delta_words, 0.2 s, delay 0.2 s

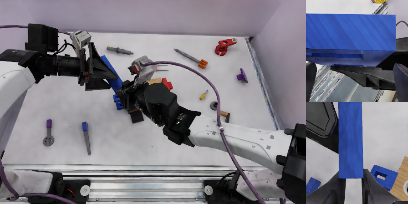R -91 488 293, -71 16 69, 70 24 67, 16. L -121 459 311, 88 41 23, 44 -89 -11, 75. Camera 704, 3 89 46, 100 -3 0

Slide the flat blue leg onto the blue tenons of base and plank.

R left 1 up 5 near 2 ccw 1 tipleft 1 close 16 L left 1 down 1 away 2 tipaway 1 close 41
